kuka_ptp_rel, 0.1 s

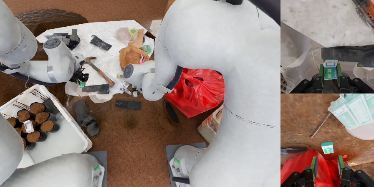R joints 15 41 5 -129 -67 140 -13, 420 -167 71, 6 -54 -84, 99 11 0, 46. L joints 16 38 -4 -130 12 167 2, 494 321 91, -1 -1 -100, -1 -100 1, 28. Camera 69 15 883, 38 -7 -92, -8 -100 5

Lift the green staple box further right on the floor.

R: PTP_REL {A1 0.04, A2 -0.17, A3 0.00, A4 -0.18, A5 -0.05, A6 -0.01, A7 -0.05}
R: GRIP(45.5)
L: GRIP(0.4)
